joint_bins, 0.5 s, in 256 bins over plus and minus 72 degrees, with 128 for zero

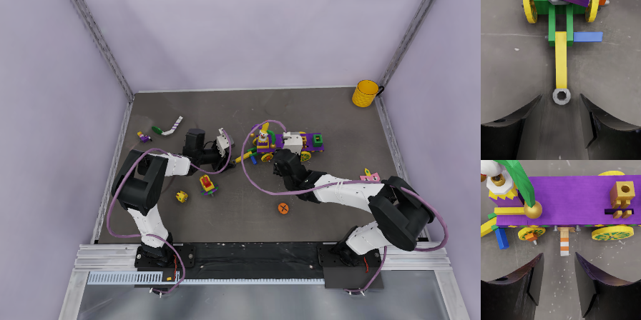R joints 46 83 38 9 37 26, 319 -109 93, 88 4 -48, 3 -100 -4, 38. L joints -18 104 45 19 42 29, 358 86 31, 33 -81 -48, -92 -38 1, 41. Camera -162 12 954, 49 4 -87, 0 -100 -4

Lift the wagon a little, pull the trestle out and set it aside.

128 128 128 127 128 128 109 128 128 128 128 128 128 121
